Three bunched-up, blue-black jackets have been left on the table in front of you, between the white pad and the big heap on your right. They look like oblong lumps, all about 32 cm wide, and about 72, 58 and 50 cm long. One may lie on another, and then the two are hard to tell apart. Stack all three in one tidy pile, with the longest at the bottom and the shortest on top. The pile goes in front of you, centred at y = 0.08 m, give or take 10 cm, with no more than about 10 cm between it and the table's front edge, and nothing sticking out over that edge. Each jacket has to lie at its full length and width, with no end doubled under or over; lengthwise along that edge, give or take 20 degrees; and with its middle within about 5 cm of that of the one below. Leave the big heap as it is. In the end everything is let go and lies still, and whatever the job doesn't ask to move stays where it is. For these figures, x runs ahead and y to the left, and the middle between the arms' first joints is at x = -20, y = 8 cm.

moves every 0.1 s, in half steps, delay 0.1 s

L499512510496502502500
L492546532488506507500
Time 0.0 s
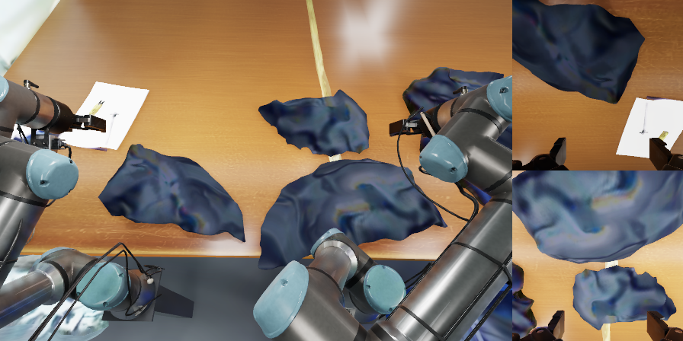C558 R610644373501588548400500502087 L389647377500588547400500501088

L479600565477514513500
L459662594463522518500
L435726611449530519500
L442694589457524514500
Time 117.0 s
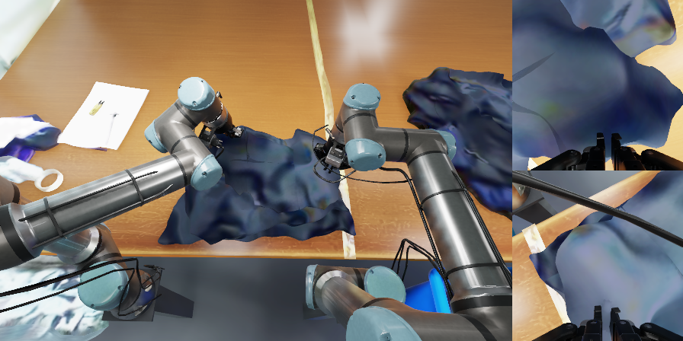C558 R565686367500600500412500548012 L484680399518592536410500544010

R470508459 L472508463
R470510459498502500490 L472508463
R470512457 L472510463
R470512457 L474510463
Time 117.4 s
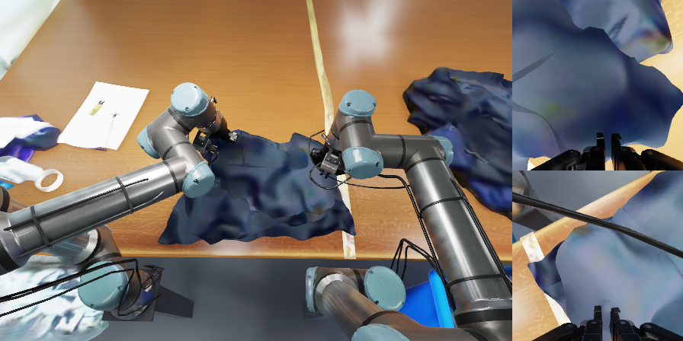C558 R561687362500600500412500548012 L480681395518592536411500545010

R470514457 L474510463500502500491
R474512461500502500490 L476508467
R478520467 L479516471
R481528473 L481524475
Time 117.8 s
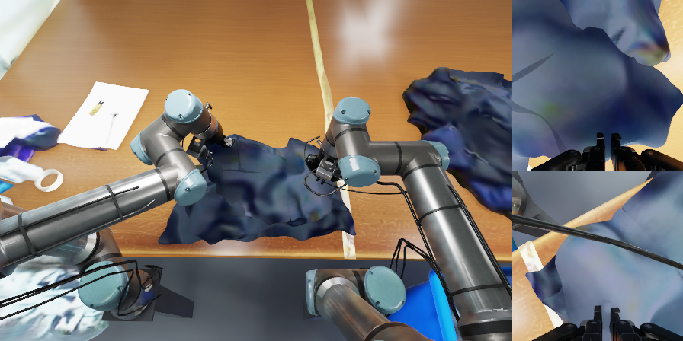C558 R558688358500600500413500549012 L477682391518592535411500545010

R483536477 L485534479
R485540479 L485538481
R485544479 L487542481
R487544479 L487542481502502500491
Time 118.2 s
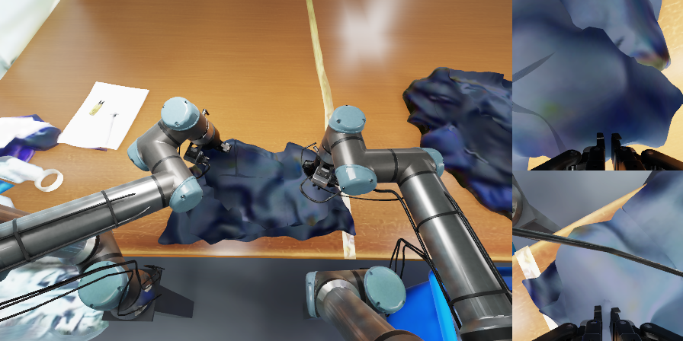C558 R556692355500600500413500549012 L475686388518592535411500545010

R487546479 L487544481
R487542483 L489540483
R489542485 L491540486
R491540486 L493538488
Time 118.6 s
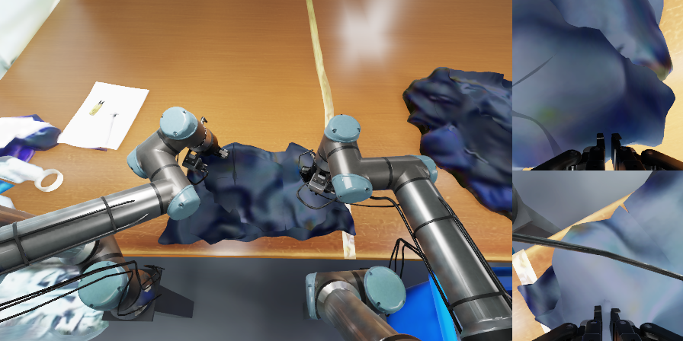C558 R555697353500600500413500549012 L474691386519591536411500546010

R494538490 L496536490
R496538490 L496534492
R496534492 L498532494
R496532492 L498530494
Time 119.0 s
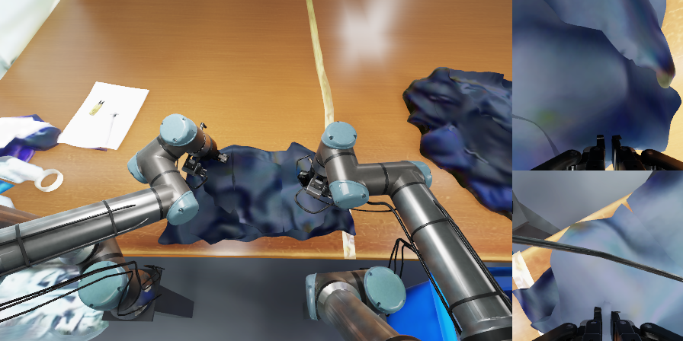C558 R554702352500600500413500549012 L473695385519591536411500546010

R496530494 L500528494
R496528494 L500524496
R496526494 L500522496
R498520496 L500516496
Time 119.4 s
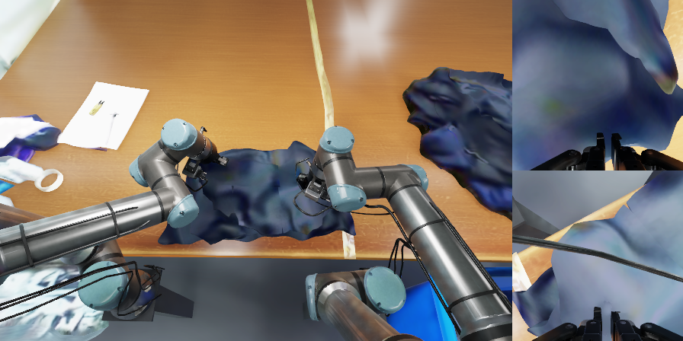C558 R554705352500600500413500549012 L473699385519591536411500546010

R498518496 L500514496
R498516496 L502514498
R498516496 L502514498
R498516496 L502514498
